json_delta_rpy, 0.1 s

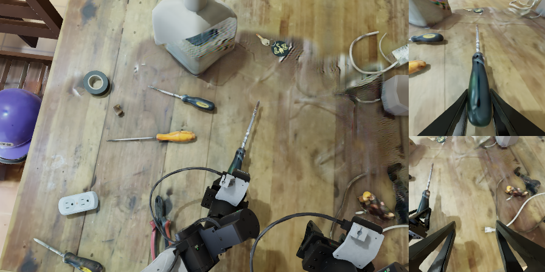R 337 -442 172, 58 -16 -80, -27 -96 0, 68. L 432 -254 40, 76 -22 -61, -24 -97 4, 36. Camera 385 -163 744, 21 -1 -98, 11 -99 4

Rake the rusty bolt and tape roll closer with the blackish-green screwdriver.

{"left": {"position": {"x": -0.3, "y": 0.4, "z": -3.3}, "grip": 0.00}}
